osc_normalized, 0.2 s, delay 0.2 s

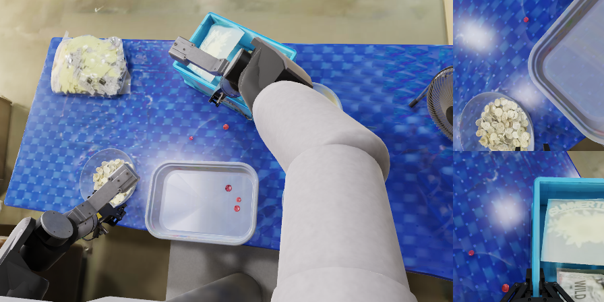R 500 19 86, 25 44 -86, 86 -50 0, 7. L 220 253 91, 34 9 -94, -68 -67 -31, 32. Camera 150 -197 869, 24 22 -94, 6 -97 -22

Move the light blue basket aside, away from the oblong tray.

[-0.001, -0.004, 0.012, -0.006, -0.006, -0.003, 0.10, 0.000, 0.000, 0.000, 0.000, 0.000, 0.000, 0.09]
